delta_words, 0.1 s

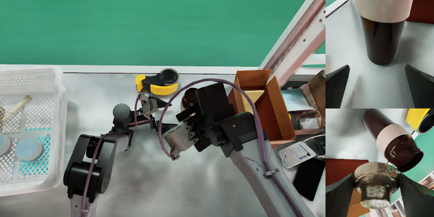R 127 593 255, -19 89 41, -53 -45 72, 68. L 37 741 328, 97 -4 22, 22 -2 -98, 87. Camera 786, 0 90 43, 100 0 0

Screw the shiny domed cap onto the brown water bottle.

R right 2 up 13 away 5 tipaway 2 ccw 1 close 41 L right 7 up 4 tipaway 0
